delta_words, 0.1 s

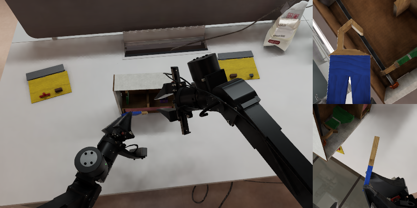R 6 539 310, -67 69 28, 17 51 -84, 27. L -92 598 299, 37 6 93, -60 78 19, 33. Camera 756, 0 87 50, 100 0 0

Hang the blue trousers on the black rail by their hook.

R right 2 down 1 near 3 tipnear 3 tipleft 1 open 1 L right 13 up 21 near 2 tipaway 5 cw 2 tipright 2 close 33
